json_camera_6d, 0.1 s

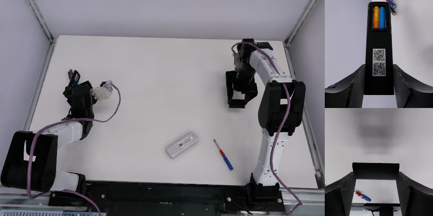R 300 -32 1025, -3 51 86, 100 5 0, 62. L -348 -64 993, -32 -58 75, 31 68 66, 40. Camera 945, 0 -49 -87
{"right": {"position": [0.300, -0.032, 1.025], "rotation": [0.045, -0.861, 0.506, 0.999, 0.053, 0.002], "gripper": 0.062}, "left": {"position": [-0.348, -0.064, 0.993], "rotation": [0.895, -0.445, 0.036, 0.314, 0.685, 0.657], "gripper": 0.040}}

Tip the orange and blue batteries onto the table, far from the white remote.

{"right": {"position": [0.300, -0.032, 1.025], "rotation": [0.045, -0.862, 0.506, 0.999, 0.053, 0.001], "gripper": 0.051}, "left": {"position": [-0.388, -0.072, 0.953], "rotation": [0.848, -0.517, 0.118, 0.245, 0.579, 0.778], "gripper": 0.025}}
